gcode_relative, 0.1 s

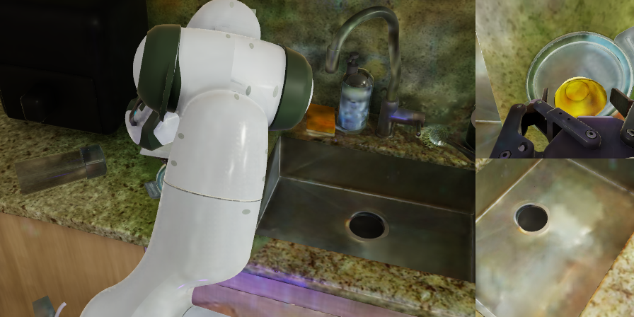R 632 -184 174, 12 -10 -99, 60 80 -1, 89. Camera -399 77 1032, 74 -27 -61, -34 -94 0

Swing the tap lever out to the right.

G91 G1 X-0.1 Y-0.4 Z0.0 A0.0 B0.0 C0.0 S89.8
